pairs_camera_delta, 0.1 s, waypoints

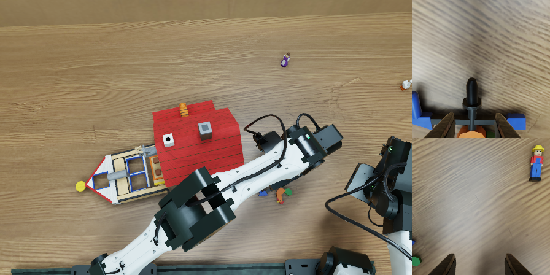R 343 93 744, 17 -7 98, 89 43 -13, 34. L 178 96 882, -3 29 96, 88 -45 17, 26. Camera 906, 0 -34 -94

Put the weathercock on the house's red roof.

R: position x=+3 y=+1 z=+1 rotation rx=-1.0 ry=+0.8 rz=+0.7 grip=-1 | L: position x=-7 y=+1 z=+18 rotation rx=+1.1 ry=-1.4 rz=+0.3 grip=-1
